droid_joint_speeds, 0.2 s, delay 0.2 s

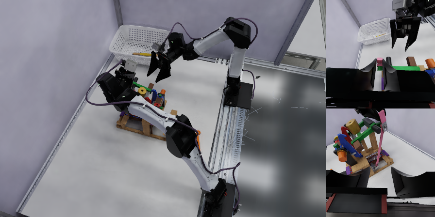R joints 3 93 49 30 -55 -4, 406 -145 184, 52 85 -13, 84 -53 -12, 60. L joints -21 129 126 -22 66 39, 479 -39 273, 1 -99 -16, -97 3 -25, 16. Camera 126 621 1074, 16 -55 -82, -96 -28 -1

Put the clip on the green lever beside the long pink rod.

[0.00, 0.00, 0.00, 0.00, 0.00, 0.00, 0.29, 0.00, 0.00, -0.01, 0.00, 0.00, 0.00, 0.53]
